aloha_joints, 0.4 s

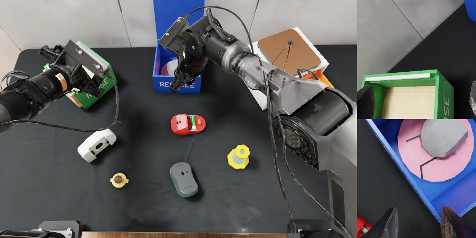R joints 36 128 -111 -7 60 -15, 432 -12 122, 29 12 -95, 79 -59 16, 35. L joints -4 91 -45 50 -12 -13, 429 243 187, 81 -21 -55, -49 -76 -43, 78. Camera -1 -5 718, 44 3 -90, 0 -100 -3
[-0.076, 1.583, -0.785, 0.879, -0.206, -0.226, 0.78, 0.637, 2.231, -1.931, -0.123, 1.050, -0.269, 0.35]

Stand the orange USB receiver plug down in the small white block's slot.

[-0.076, 1.583, -0.785, 0.879, -0.206, -0.226, 0.78, 0.618, 2.127, -1.765, -0.029, 1.094, -0.660, 0.35]
